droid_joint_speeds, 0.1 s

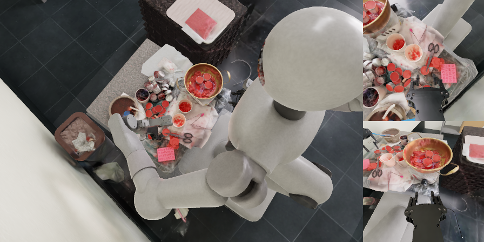R joints -65 10 -6 -104 -1 -14 2, 132 -183 68, 76 20 -62, 24 -97 -1, 44. L joints -43 32 70 -60 9 -27 -75, 333 156 69, -35 -35 -87, -71 71 0, 44. Camera 110 317 1243, 14 -21 -97, -83 -56 1

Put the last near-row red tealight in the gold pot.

[0.00, 0.00, 0.00, 0.00, 0.00, 0.00, 0.00, 0.40, 0.01, -0.01, 0.01, 0.01, 0.01, 0.01, 0.01, 0.36]
